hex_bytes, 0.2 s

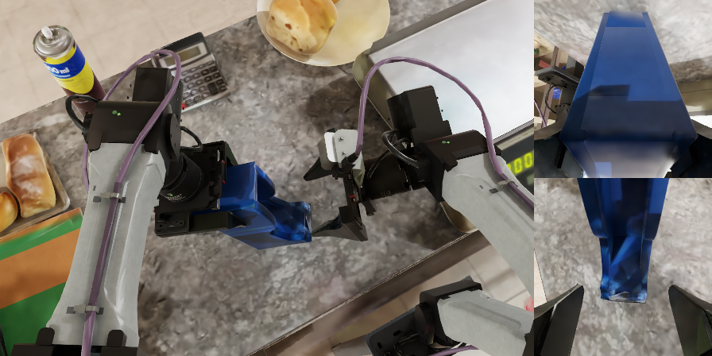R 72 694 231, -91 40 -11, -9 6 99, 87. L -46 658 224, 31 95 0, -3 1 100, 67. Camera 825, 0 93 37, 100 0 0

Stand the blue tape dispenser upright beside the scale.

7FB8058037EB80980000080080080080180A7FFAE0
